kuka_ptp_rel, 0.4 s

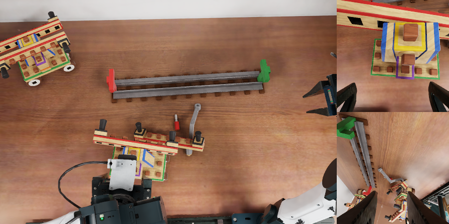R joints -32 104 101 -95 -27 45, 297 -342 229, 13 46 -88, -97 -14 -21, 39. L joints -79 51 42 -75 -38 -72, 126 144 171, 61 4 -79, -5 -99 -9, 91. Camera 31 29 898, 35 0 -94, -3 -100 -1

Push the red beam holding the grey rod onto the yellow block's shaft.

R: GRIP(39.2)
L: PTP_REL {A1 32.82, A2 24.09, A3 29.34, A4 -13.62, A5 26.16, A6 32.90}
L: GRIP(91.2)
